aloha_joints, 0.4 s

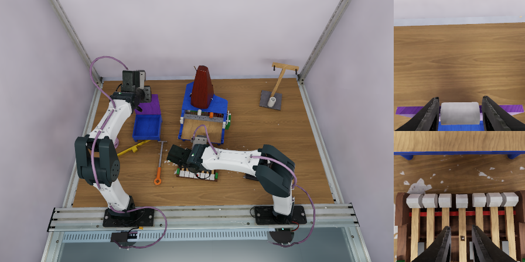R joints 67 110 80 -50 30 73, 231 21 84, 52 -7 -85, -14 -99 -1, 18. L joints -6 102 84 -26 -4 -4, 498 261 194, 72 -1 -69, -2 -100 0, 38. Camera -146 26 968, 50 0 -87, -1 -100 -1
[-0.109, 1.776, 1.464, -0.454, -0.068, -0.064, 0.43, 1.172, 1.926, 1.391, -0.868, 0.531, 1.268, 0.21]

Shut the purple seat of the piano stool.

[-0.109, 1.777, 1.459, -0.433, -0.064, -0.055, 0.42, 1.172, 1.926, 1.391, -0.868, 0.531, 1.268, 0.20]
